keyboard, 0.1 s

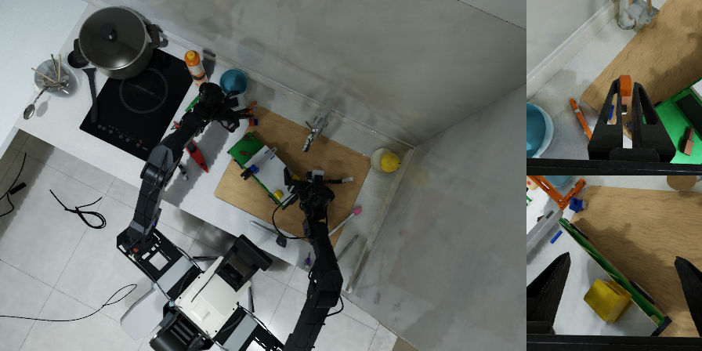R 132 1321 224, -20 50 84, 92 39 -2, 92. L -38 1262 418, 84 52 15, 18 0 -98, 8. Camera 1458, 1 99 16, 100 -1 0

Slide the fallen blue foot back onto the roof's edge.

L> a4 f2 s2 i1 e2 j2 x8
